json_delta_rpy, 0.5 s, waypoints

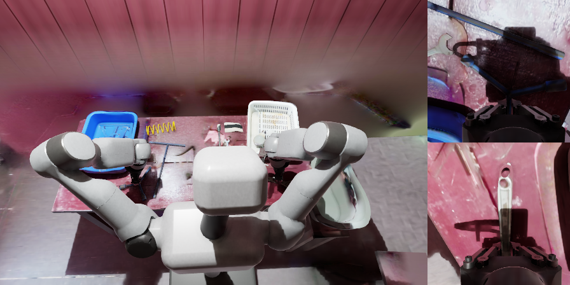R 271 -338 17, -11 -24 -96, 93 -36 -2, 17. L 294 345 19, -5 25 -97, -98 -18 1, 10. Camera -178 12 1158, 51 -4 -86, -5 -100 1

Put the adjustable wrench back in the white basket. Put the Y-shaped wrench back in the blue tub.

{"right": {"position": {"x": 68.5, "y": -5.8, "z": 104.4}, "rotation": {"roll": 0.0, "pitch": -1.1, "yaw": 10.6}, "grip": 0.00}, "left": {"position": {"x": 46.6, "y": 20.3, "z": 111.8}, "rotation": {"roll": 0.1, "pitch": -0.4, "yaw": -0.2}, "grip": 0.00}}
